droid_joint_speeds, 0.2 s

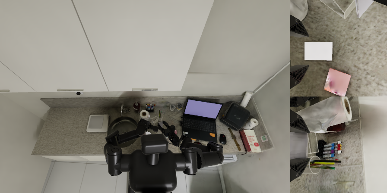R joints -26 -63 81 -115 -54 -20 -28, 415 -114 135, 82 47 -34, 44 -88 -15, 52. L joints -39 25 -72 -107 -56 51 -96, 353 42 53, 1 1 -100, -93 37 -1, 59. Camera -112 36 1460, 54 0 -84, -1 -100 -1

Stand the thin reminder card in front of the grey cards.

[0.00, 0.00, 0.00, 0.00, 0.00, 0.00, 0.00, 0.64, -0.01, 0.01, -0.02, 0.00, 0.03, 0.01, 0.03, 0.43]
